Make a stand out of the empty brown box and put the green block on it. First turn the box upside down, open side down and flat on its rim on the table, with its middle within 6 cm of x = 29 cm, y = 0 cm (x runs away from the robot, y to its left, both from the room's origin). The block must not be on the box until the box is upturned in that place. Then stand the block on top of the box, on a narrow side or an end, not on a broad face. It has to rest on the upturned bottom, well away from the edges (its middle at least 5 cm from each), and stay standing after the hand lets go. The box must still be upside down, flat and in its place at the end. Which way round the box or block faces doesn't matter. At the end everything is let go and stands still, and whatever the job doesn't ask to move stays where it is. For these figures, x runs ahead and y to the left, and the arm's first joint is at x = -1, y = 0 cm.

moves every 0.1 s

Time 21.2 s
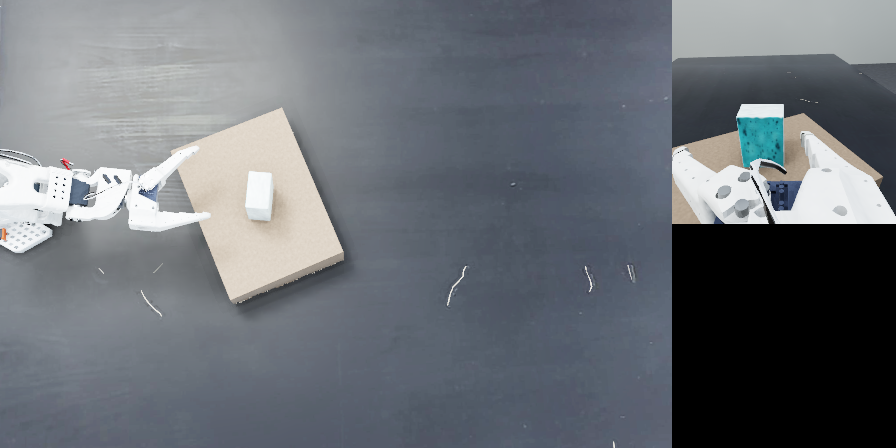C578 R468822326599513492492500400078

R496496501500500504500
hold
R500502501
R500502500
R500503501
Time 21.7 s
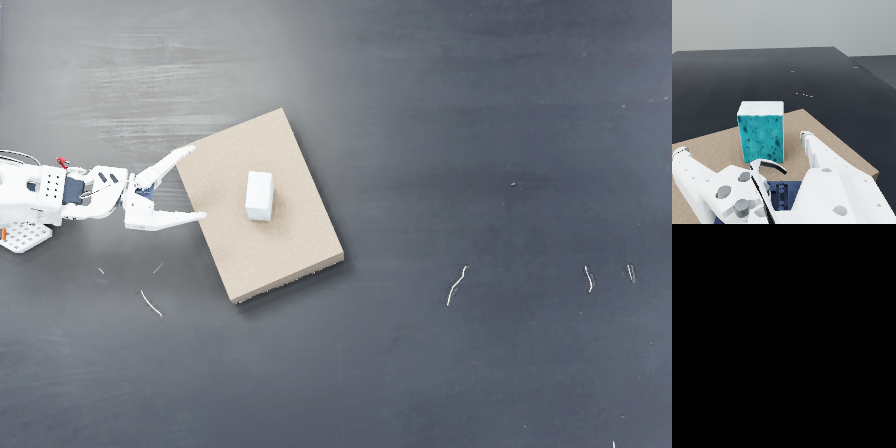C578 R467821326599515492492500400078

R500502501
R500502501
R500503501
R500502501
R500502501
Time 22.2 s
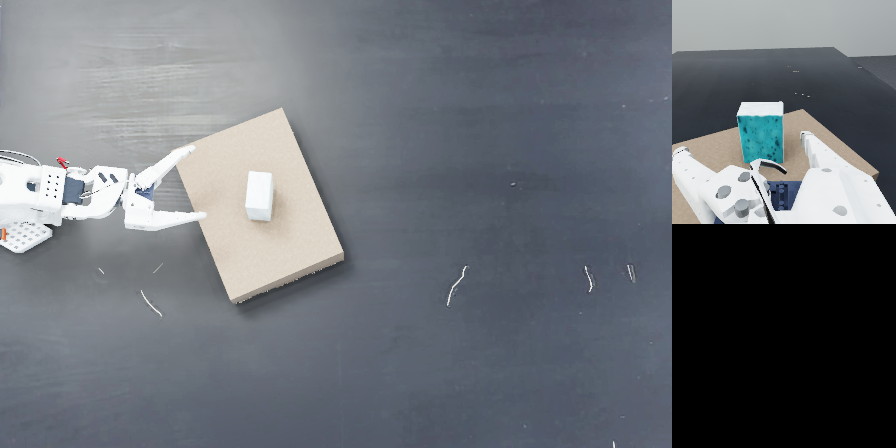C578 R467821326599515492492500400078

R500503501
R500502501
R500503501
R500503501
R500502501
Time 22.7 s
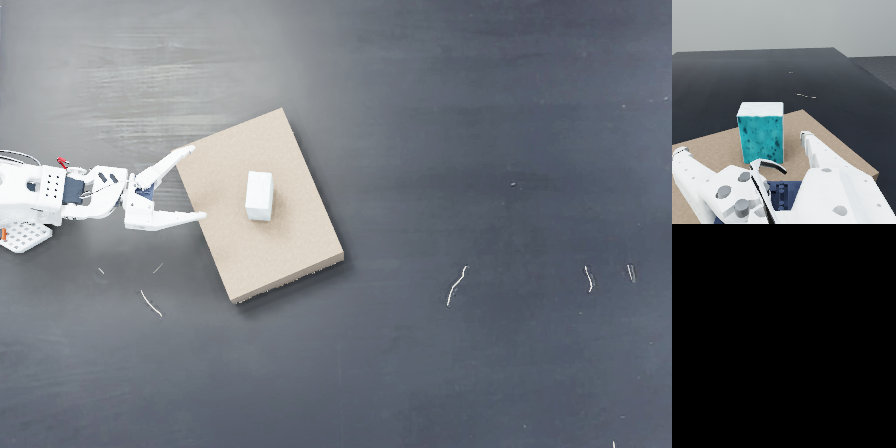C578 R467821326599515492492500400078

R500502501
R500503501
R500503501
R500502501
R500502501
R500503501
R500503501
R500502501
done
